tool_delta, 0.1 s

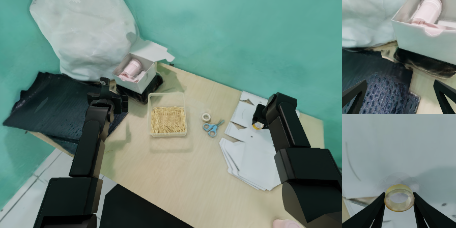R 390 606 295, 2 100 0, 86 -2 -51, 41. L -245 522 382, -9 54 84, 99 15 1, 99. Base. Camera 645, 0 87 50, 100 0 0

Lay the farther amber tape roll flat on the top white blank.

R500513504501500501484
